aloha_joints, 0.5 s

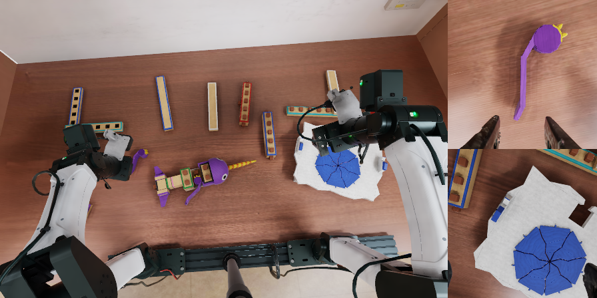R joints -6 78 76 -70 -3 -19, 287 -263 212, 30 2 -95, 25 -97 6, 96. L joints 19 83 50 -41 8 32, 282 320 75, 28 -5 -96, -24 -97 -2, 30. Camera 72 31 786, 32 -2 -95, -7 -100 0
[0.325, 1.455, 0.869, -0.721, 0.137, 0.552, 0.31, -0.099, 1.360, 1.324, -1.224, -0.056, -0.334, 0.99]

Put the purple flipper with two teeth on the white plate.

[0.305, 1.524, 0.854, -0.645, 0.107, 0.509, 0.32, -0.099, 1.360, 1.324, -1.224, -0.056, -0.334, 1.00]
